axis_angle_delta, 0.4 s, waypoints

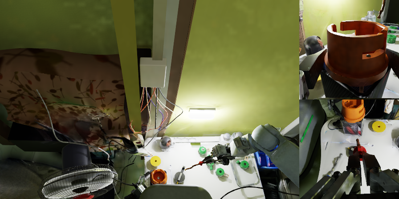R 313 -181 218, -14 68 -72, 98 21 0, 6. L 269 9 110, 67 -74 -8, -74 -67 0, 82. Camera 15 54 1300, 49 1 -87, 2 -100 0

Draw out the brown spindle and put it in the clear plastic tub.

right position: 0.8 0.7 -0.4; rotation: 1.00 0.04 -0.01 3.2; gripper: 0.0
left gripper: 4.1
